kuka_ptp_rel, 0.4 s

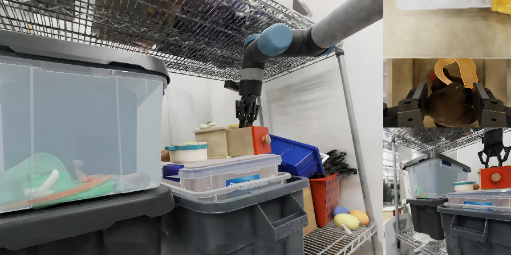R joints -203 -57 51 -95 -81 -41, 772 -132 354, 23 8 -97, 33 -94 0, 39. Camera 276 345 287, 88 -47 12, -46 -88 -8

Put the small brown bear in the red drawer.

PTP_REL {A1 -0.03, A2 -0.10, A3 0.18, A4 -0.10, A5 0.06, A6 -0.14}
GRIP(1.9)
